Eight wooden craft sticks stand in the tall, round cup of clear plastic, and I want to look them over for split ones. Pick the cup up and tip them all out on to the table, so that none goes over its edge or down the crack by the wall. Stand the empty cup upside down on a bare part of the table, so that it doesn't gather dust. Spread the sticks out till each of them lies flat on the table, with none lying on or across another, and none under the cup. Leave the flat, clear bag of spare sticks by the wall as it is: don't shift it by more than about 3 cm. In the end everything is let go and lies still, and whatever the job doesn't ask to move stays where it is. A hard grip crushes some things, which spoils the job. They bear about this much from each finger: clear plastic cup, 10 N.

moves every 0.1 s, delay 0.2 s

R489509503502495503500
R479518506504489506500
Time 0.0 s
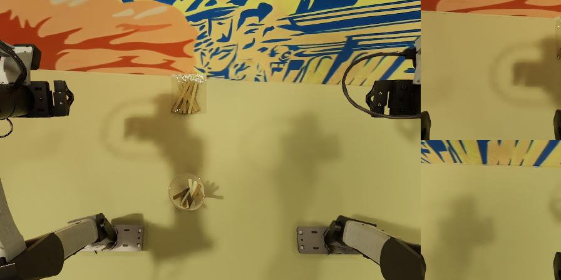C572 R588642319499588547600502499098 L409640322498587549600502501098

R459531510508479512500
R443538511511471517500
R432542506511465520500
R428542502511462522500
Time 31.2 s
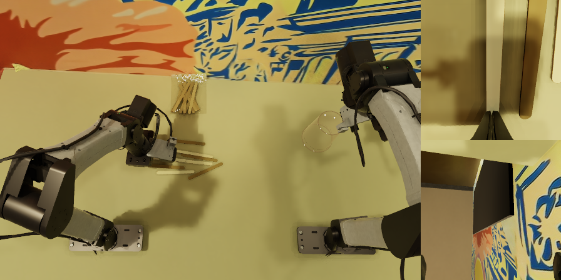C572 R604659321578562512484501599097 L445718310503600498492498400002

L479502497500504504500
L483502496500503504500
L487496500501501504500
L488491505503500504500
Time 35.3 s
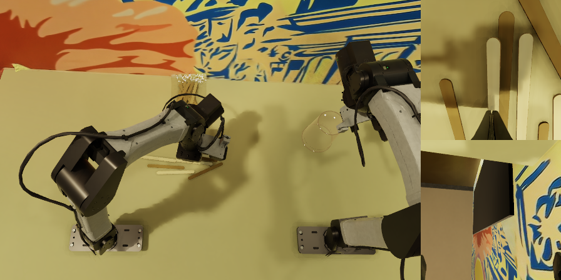C572 R604659321578562512484501599097 L480716312499600499482499402002

L500502500
hold
hold
hold
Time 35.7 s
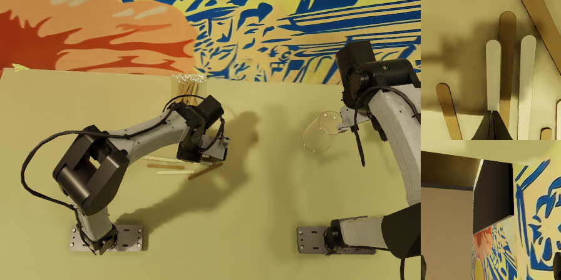C572 R604659321578562512484501599097 L480717312499600499482499402002

L500505500
L500508500
L500507499
L499505498
L498505503
L498505507
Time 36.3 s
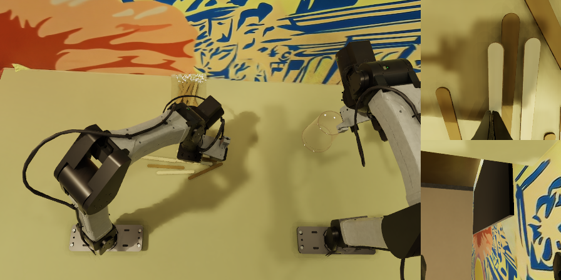C572 R604659321578562512484501599097 L481718312499600499482499402002

L498505511
L498504514
L499504511
L500502508
L503496509501502500500
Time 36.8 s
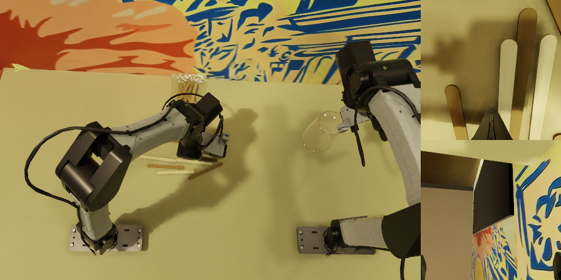C572 R604659321578562512484501599097 L480719315500600498485498401002

L506490512502502499500
L506480512503502498500
L506470510503502498500
L489467501502501498521
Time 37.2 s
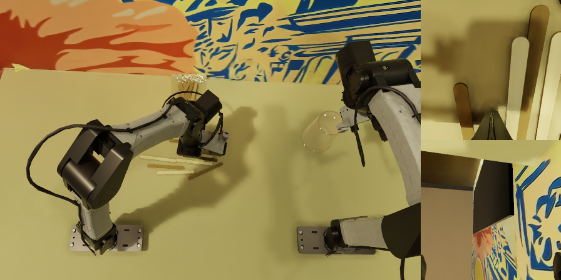C572 R604659321578562512484501599097 L480718316499600498485498401002

L473465495502501498521
L456463490503500498510
L449466487503500497500
L447470486503501497500
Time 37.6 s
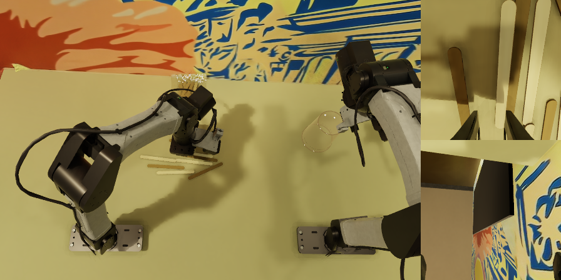C572 R604659321578562512484501599097 L473712314497600496487496401022

L446472485503502498500
L467483490503504498500
L487493496503505498500
L499499498502505499500
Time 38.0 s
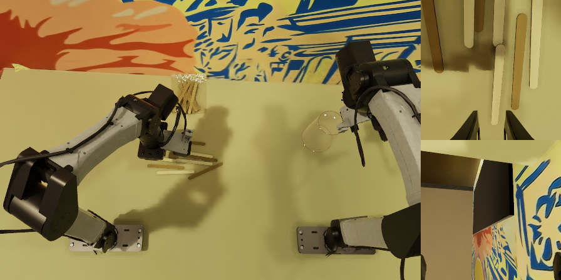C572 R604659321578562512484501599097 L455705310498600497492497400022

L500499499502504499500
L501497501502503499500
L501495501502503499500
L502495501502503499500
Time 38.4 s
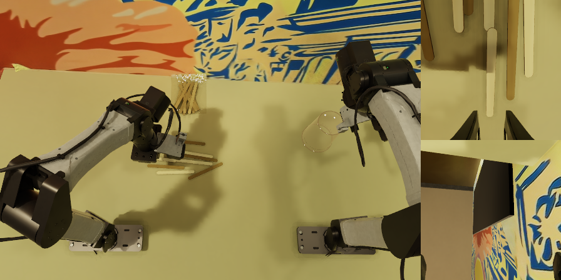C572 R604659321578562512484501599097 L452705309498600497490497401022

L502495501502503499500
L501495501502503499500
L501495501502502499500
L502495501
L501496501
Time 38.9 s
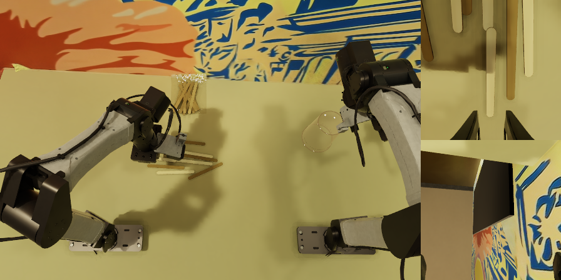C572 R604659321578562512484501599097 L452705309498600497489497401022

L501497501
hold
hold
hold
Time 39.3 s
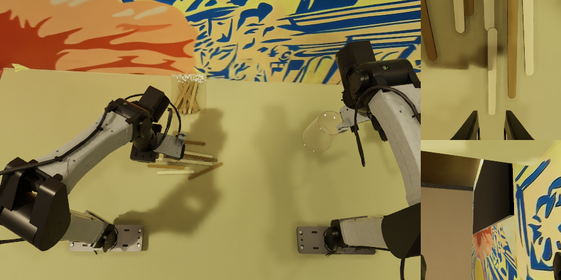C572 R604659321578562512484501599097 L452704309499600498488498401022

L501512500500501499500
L501524500
L499533496
L498538493496501502500
L497533493495501502500
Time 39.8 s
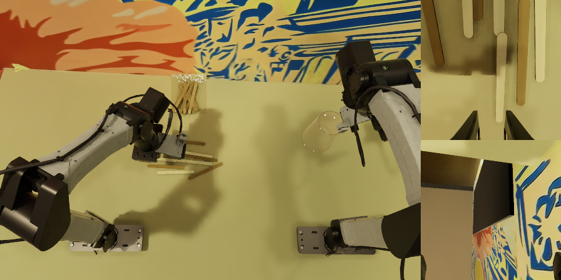C572 R604659321578562512484501599097 L453707311501600503487503401022

L497525492495501502500
L498516493496500502500
L498513494496500502500
L498512495496500502500
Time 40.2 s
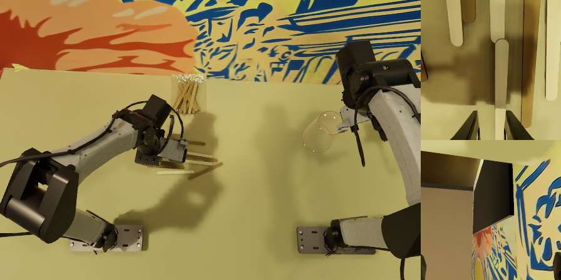C572 R604659321578562512484501599097 L453715310501600502487502401022

L498511495496500502500
L498510495496500502500
L498509495496500502500
L498509495496500502500
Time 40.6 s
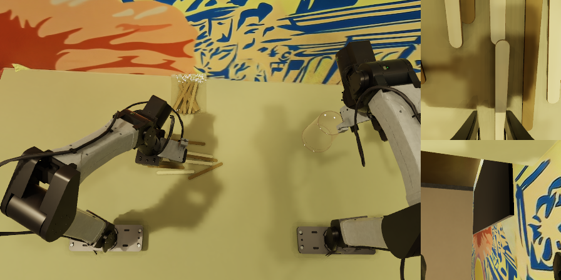C572 R604659321578562512484501599097 L453715310500600502487502401022

L498507496497500501500
L499504497
L499502498
hold
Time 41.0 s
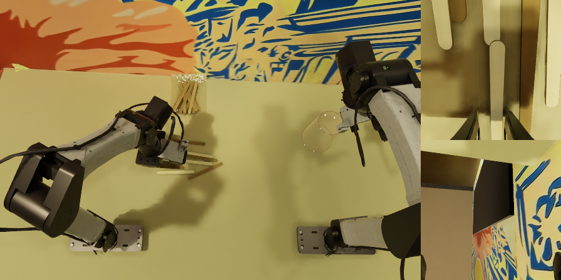C572 R604659321578562512484501599097 L452717309499600499487499401022

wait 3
L501503500
L501505500
L500505499499500500486
L500503499499500500486
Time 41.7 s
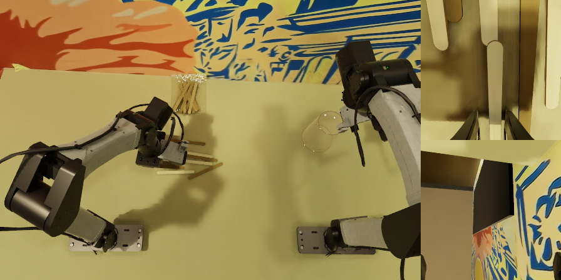C572 R604659321578562512484501599097 L452718309499600499486499401022

L500502497499500500494
L500501497
L501494501500500499500
L504487506501499499500
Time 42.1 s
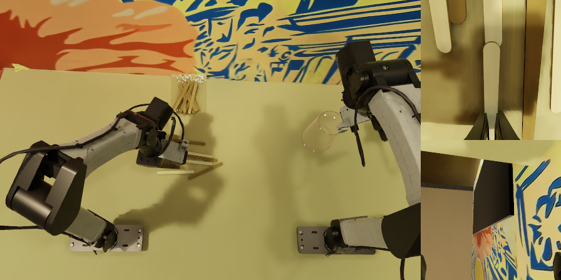C572 R604659321578562512484501599097 L453719310499600500486500401008

L502477510
L501467516504500497500
L495482518505500497500
L487499515504499497500
L489505510
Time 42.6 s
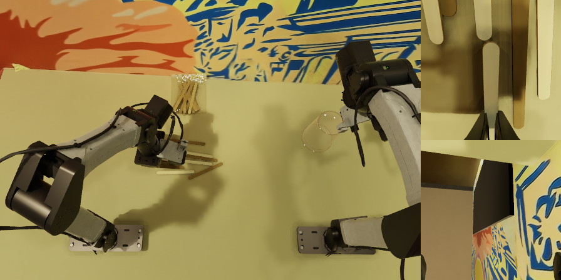C572 R604659321578562512484501599097 L451716309497600496486496401008

L493507503
L498503501500501499523
L499501501500500500523
L501493506501500499512
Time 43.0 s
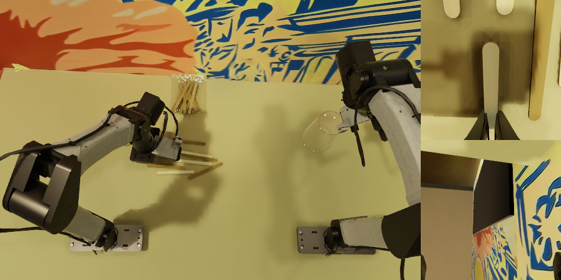C572 R604659321578562512484501599097 L448717311499600499486499401014

L503487510503499498500
L506475513504499498500
L509463514504499498500
L530456518506501497500
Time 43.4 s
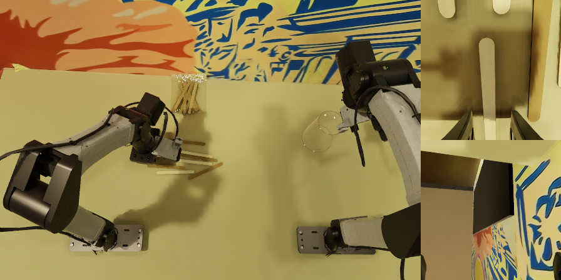C572 R604659321578562512484501599097 L448717311498600497486497401031

L550455519507502496500
L568458517507503495500
L573466514505501496500
L547487505501498498500
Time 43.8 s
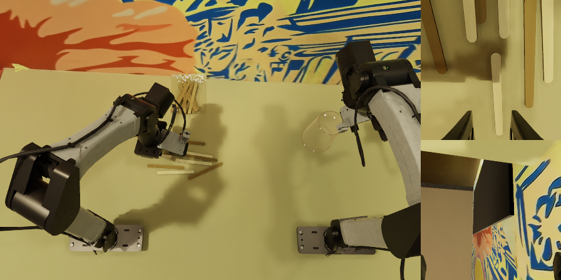C572 R604659321578562512484501599097 L457707313498600498481498402031

L521502499500496500500
L504504499499495500500
L501502500500496500500
hold
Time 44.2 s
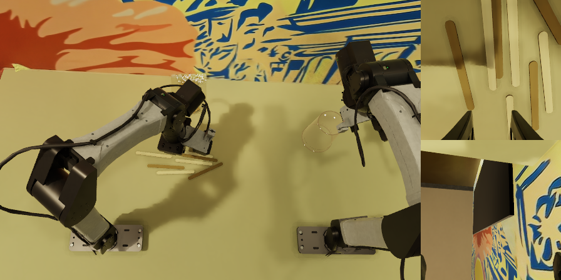C572 R604659321578562512484501599097 L471704314498600499478498403031

hold
hold
hold
L495512502500497499500
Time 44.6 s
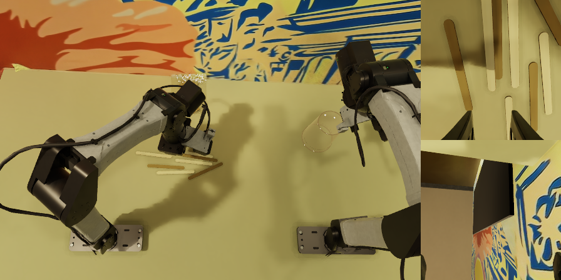C572 R604659321578562512484501599097 L470704314498600498479498402031

L490524503500496499500
L490531500499497500500
L491532499498497501500
L495523499
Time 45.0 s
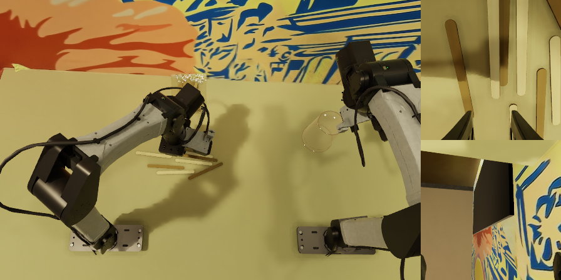C572 R604659321578562512484501599097 L470709315500600500481500402031

L496515499
L498507501
L498504501
L498502501
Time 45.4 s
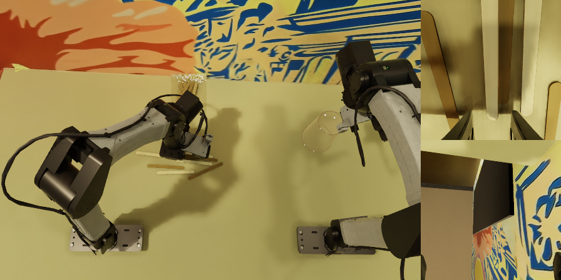C572 R604659321578562512484501599097 L469717314499600499482499402031

L498501501
L498501501
L498501501
L498501501
L498500501
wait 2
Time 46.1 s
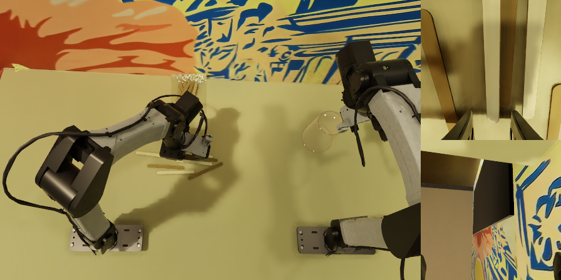C572 R604659321578562512484501599097 L468718314499600499483499402031

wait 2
L500503500
L500505500
L500505499500500500477
L500503499500500500477
L499502498499501500491
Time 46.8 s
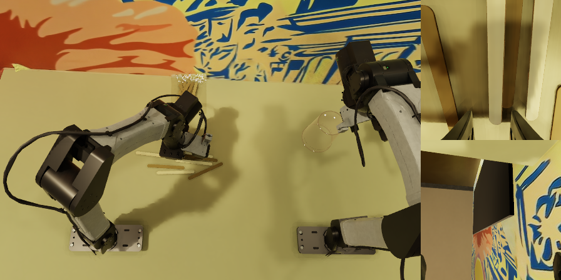C572 R604659321578562512484501599097 L468718315499600499483499401024

L499502497
L502494501500501500500
L505487505501501499500
L507477509502500498500
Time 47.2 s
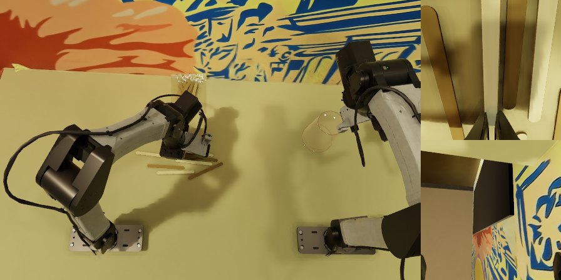C572 R604659321578562512484501599097 L468719315499600499484499401009

L510467515504500497500
L514478523506501496500
L514492526506501496500
L506504515503501498500
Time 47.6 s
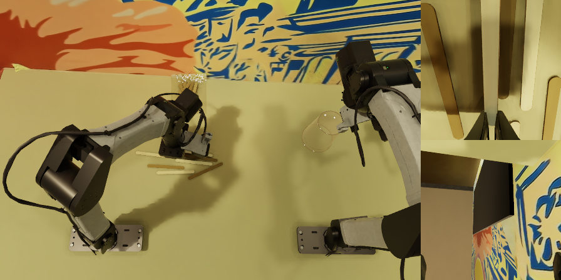C572 R604659321578562512484501599097 L468715315498600497484497401009

L500511503500501500500
L499505500500501500513
L499502499499502500513
L503494504501502499507
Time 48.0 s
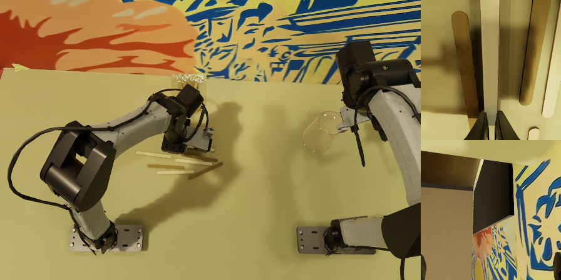C572 R604659321578562512484501599097 L470717318499600499485499401011

L506488508502502498500
L508475509503502498500
L509462510504502498500
L519446505505502496540
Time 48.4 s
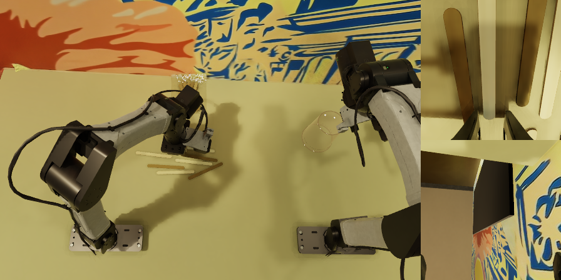C572 R604659321578562512484501599097 L469717317498600497485497401021

L527433499507502495540
L537423494508501494540
L544419488509501493538
L545421485508500493527
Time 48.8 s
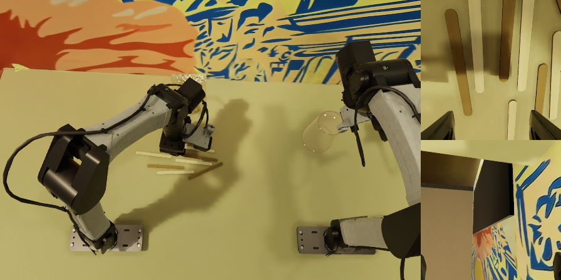C572 R604659321578562512484501599097 L471705315495600494484493401066

L543423482507499494508
L529451487506498495500
L515482493504498496500
L503499496
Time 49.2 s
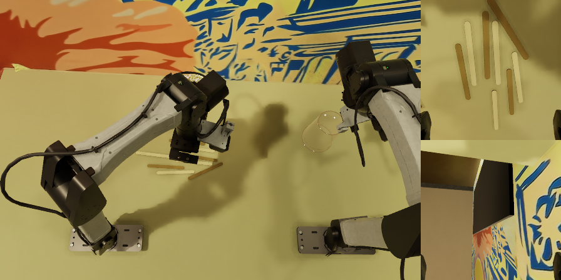C572 R604659321578562512484501599097 L482684309497600497482496402098

L501499496
L502495497
L502494498
L502493498
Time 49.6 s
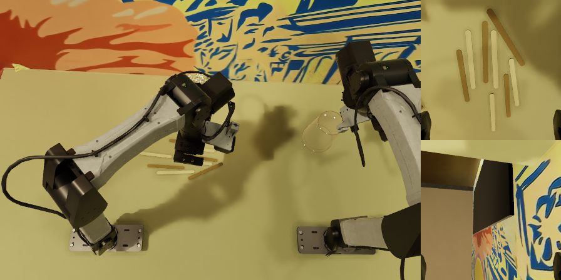C572 R604659321578562512484501599097 L484683308497600497484496401098

L503493498502501498500
L503493498502501498500
L502493498
L502493498
L502493498
L502495499
L501498500
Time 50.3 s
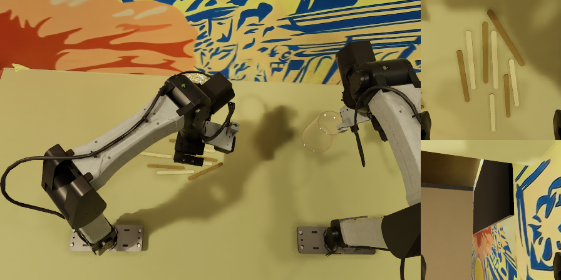C572 R604659321578562512484501599097 L484683307498600498484497401098

hold
hold
hold
hold
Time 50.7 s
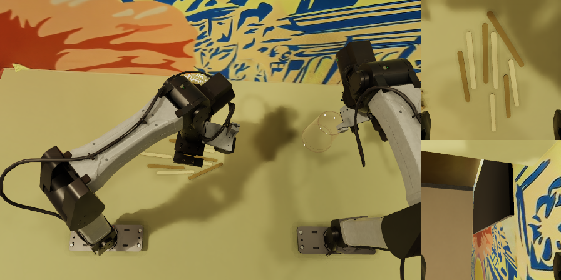C572 R604659321578562512484501599097 L484682307499600498484498401098

hold
hold
hold
hold
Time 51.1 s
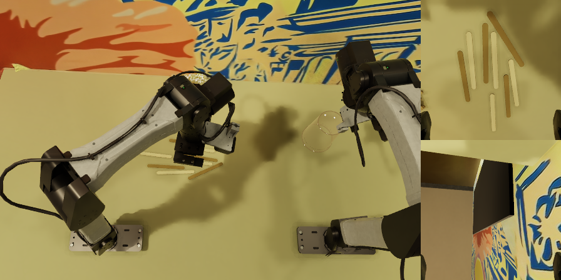C572 R604659321578562512484501599097 L484682307499600498484498401098

hold
hold
hold
hold
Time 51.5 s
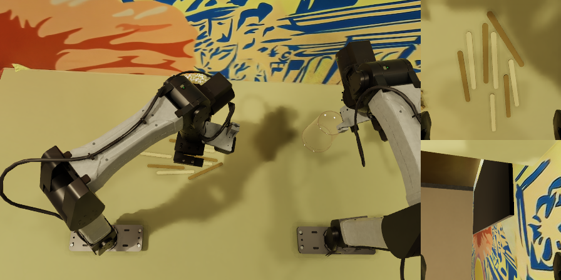C572 R604659321578562512484501599098 L484682307499600498484498401098

done
